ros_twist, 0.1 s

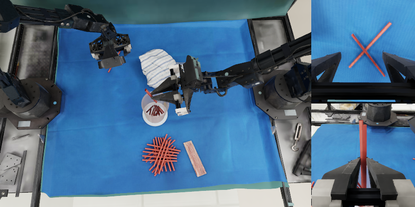R -41 17 184, -8 96 -26, 100 9 0, 8. L 188 166 44, 2 -4 -100, -20 98 -4, 67. Camera -271 28 795, 32 -2 -95, -4 -100 1

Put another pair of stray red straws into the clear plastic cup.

right_twist: {linear: {x: 0.003, y: -0.003, z: -0.030}, angular: {x: 0.00, y: 0.00, z: 0.00}}
right_gripper: {position: 0.000}
left_twist: {linear: {x: 0.003, y: 0.002, z: -0.023}, angular: {x: 0.08, y: 0.03, z: -0.07}}
left_gripper: {position: 0.067}
